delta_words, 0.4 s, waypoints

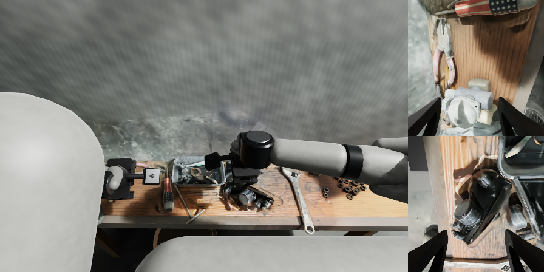R 109 537 344, 3 100 0, -2 0 100, 59. L -228 530 327, -1 91 42, 3 42 -91, 59. Base. Camera 672, -1 71 70, 100 1 0

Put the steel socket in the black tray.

R right 16 up 5 near 8 tipaway 0 open 1 L tipaway 0 open 1 B500500500
